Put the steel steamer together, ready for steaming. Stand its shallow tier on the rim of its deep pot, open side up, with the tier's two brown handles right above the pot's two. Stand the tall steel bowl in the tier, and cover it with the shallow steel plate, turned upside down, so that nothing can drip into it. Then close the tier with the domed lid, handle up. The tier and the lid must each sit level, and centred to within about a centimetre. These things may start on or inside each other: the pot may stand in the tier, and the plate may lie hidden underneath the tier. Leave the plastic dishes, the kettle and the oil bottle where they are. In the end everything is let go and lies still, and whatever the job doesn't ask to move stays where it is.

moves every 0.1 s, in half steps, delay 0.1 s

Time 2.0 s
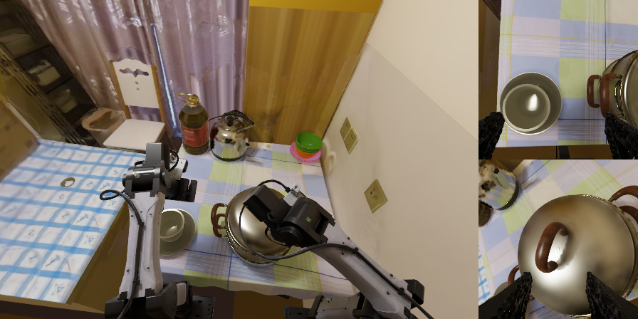C546 R529639333509575566571542443052 L454644350510587548599493492094

R502482496512526501500
R510490503510522497500
R515498508507518495500
R512500513507514495500
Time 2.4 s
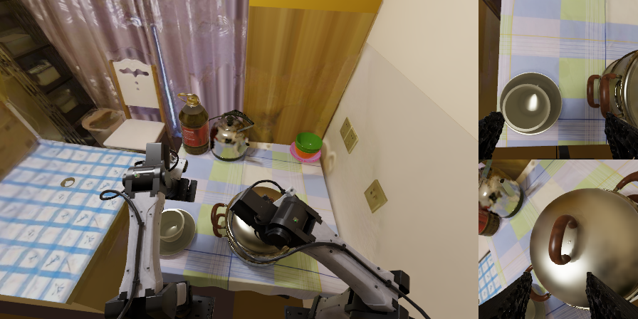C546 R525638332511573568562548438052 L454644350510587548599493492094

R510502515507512493500
R508502517507512493500
R506504519507512493500
R502506518507510493500
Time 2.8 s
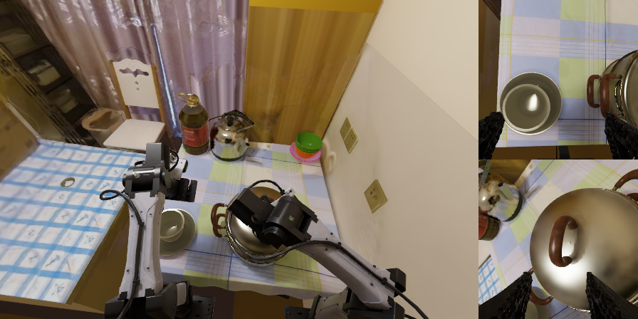C546 R524639333513572568560549436052 L454644350510587548599493492094

R506500515507508495500
R510498513507506495500
R511498511507506493500
R513498509505506491500
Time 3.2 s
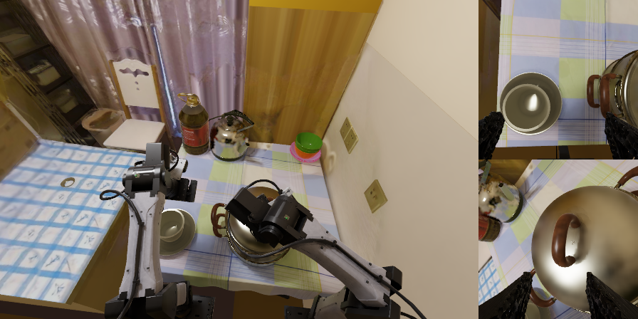C546 R523640334513572568559550436052 L454644350510587548599493492094

R515498508505506491500
R515498508505506491500
R515498508505506491500
R515498508505506491500
R515498508505506491500
R513500507505506491500
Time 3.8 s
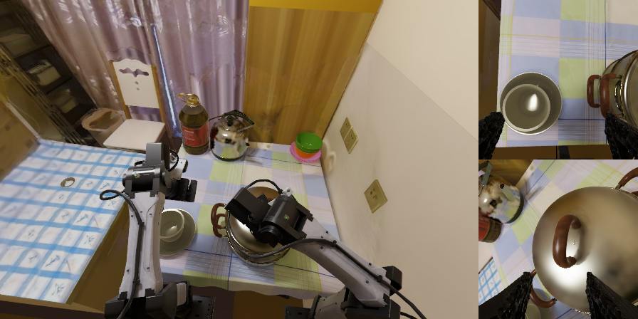C546 R523639334514571569559550436052 L454644350510587548599493492094

R511502505503504494500
R508504503499502494500
R506504501
R506504499
